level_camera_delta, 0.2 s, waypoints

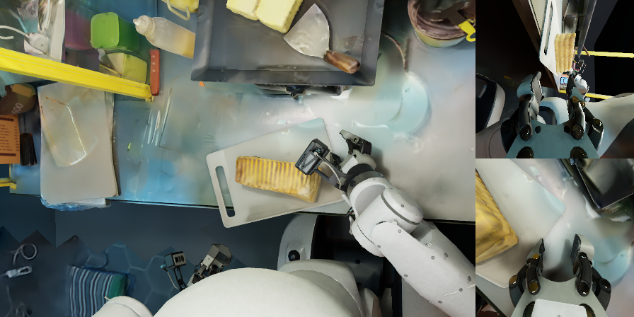R -159 847 19, -45 70 55, 61 -21 77, 55. L -458 819 -245, 43 21 88, 9 -98 19, 45. Camera 865, -44 90 -1, 90 44 0

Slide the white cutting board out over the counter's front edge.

R480501498500497500502 L500500500500500500499
